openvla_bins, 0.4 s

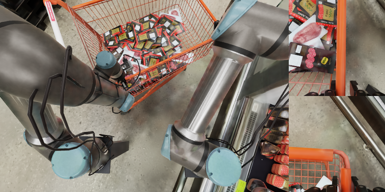R 477 -385 1021, 8 25 96, 45 85 -26, 25. L -120 -84 928, 12 21 97, 46 85 -24, 26. Camera 1616, -5 -26 -97

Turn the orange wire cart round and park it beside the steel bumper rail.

133 103 135 127 126 120 73 145 122 129 127 126 120 73
